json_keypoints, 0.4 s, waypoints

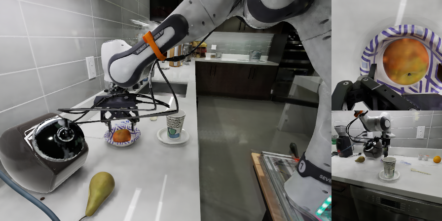R 685 -43 61, -2 0 -100, 94 33 -2, 89. Camera 368 491 422, 22 -89 -40, -97 -26 4
{"arm": {"points": [688.0, -43.3, 180.6, 634.1, -60.7, 61.7, 736.7, -25.0, 59.5]}}

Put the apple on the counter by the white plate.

{"arm": {"points": [686.9, -43.1, 150.9, 636.0, -60.9, 30.7, 738.6, -25.3, 31.0]}}
